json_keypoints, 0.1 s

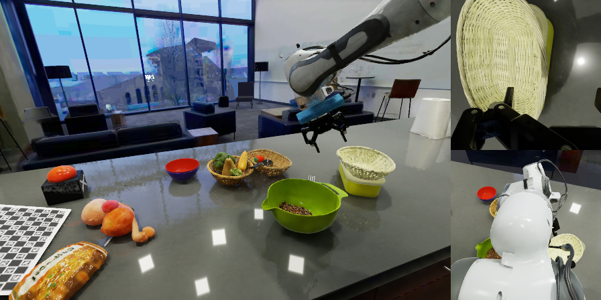R 565 -9 145, -28 -39 -88, 51 72 -48, 87. Camera 3 588 416, 89 -31 -35, -34 -94 -4
{"arm": {"points": [599.2, 37.7, 250.0, 538.1, -47.2, 170.4, 592.6, 29.5, 119.0]}}

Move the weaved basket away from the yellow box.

{"arm": {"points": [596.2, 36.8, 248.6, 533.9, -49.5, 171.4, 588.5, 25.7, 117.9]}}
